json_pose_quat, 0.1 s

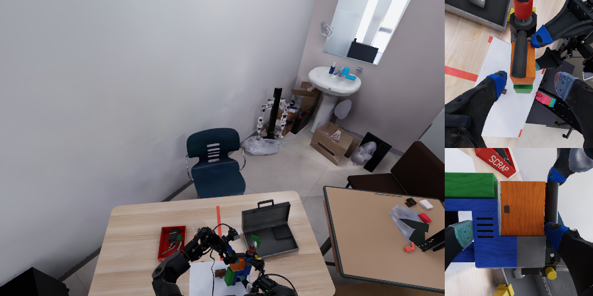R 220 -86 119, 67 72 -18, 53 -29 80, 84. L 252 -46 190, -17 -58 -80, -85 -33 42, 61. Camera -103 26 1256, 70 -5 -71, -8 -100 -1
{"right": {"position": [0.220, -0.086, 0.119], "rotation": [0.038, 0.486, 0.596, 0.638], "gripper": 0.084}, "left": {"position": [0.252, -0.046, 0.190], "rotation": [0.307, 0.811, -0.492, 0.082], "gripper": 0.061}}

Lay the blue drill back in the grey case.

{"right": {"position": [0.233, -0.116, 0.132], "rotation": [0.033, 0.560, 0.558, 0.611], "gripper": 0.065}, "left": {"position": [0.252, -0.040, 0.185], "rotation": [0.294, 0.817, -0.490, 0.077], "gripper": 0.062}}
